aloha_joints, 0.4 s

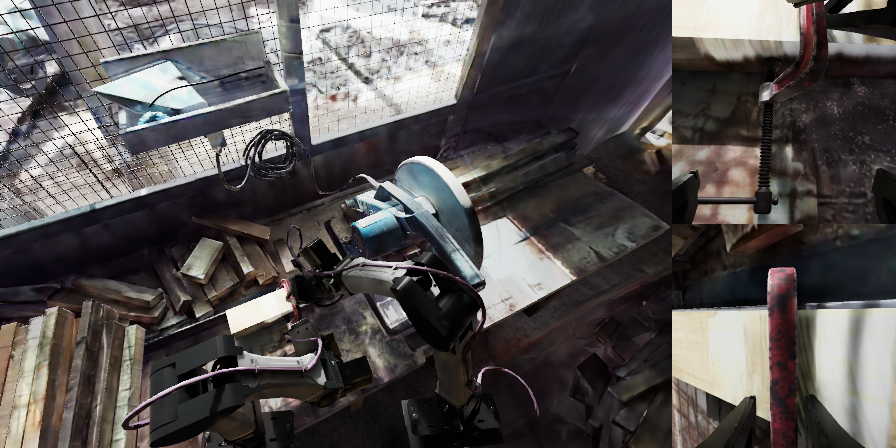R joints 42 112 67 -12 -25 36, 296 129 65, 10 65 -76, 27 -75 -61, 24. L joints -74 83 31 -43 -50 -100, 168 103 59, 72 26 -65, 37 -93 3, 90. Camera -106 30 875, 62 -3 -78, -7 -100 -2
[-1.300, 1.450, 0.534, -0.751, -0.868, -1.739, 1.00, 0.725, 1.952, 1.169, -0.202, -0.429, 0.622, 0.27]

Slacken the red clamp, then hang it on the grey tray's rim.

[-1.298, 1.469, 0.532, -0.739, -0.898, -1.739, 1.00, 0.724, 1.956, 1.185, -0.197, -0.409, 0.617, 0.26]
